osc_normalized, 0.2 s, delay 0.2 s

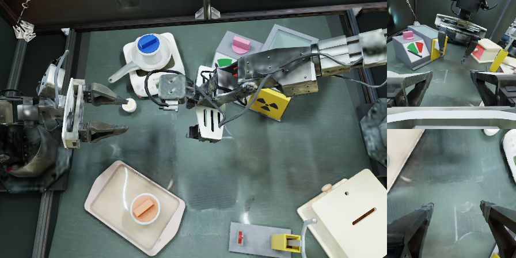R 28 51 142, 3 52 -85, 100 -2 2, 61. L 28 186 191, 4 -96 -26, -97 -10 22, 61. Camera -222 9 732, 36 5 -93, -3 -100 -7

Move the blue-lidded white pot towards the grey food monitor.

[0.000, 0.000, 0.000, 0.000, 0.000, 0.000, -1.00, 0.220, -0.039, 0.005, 0.124, -0.082, 0.171, -0.22]
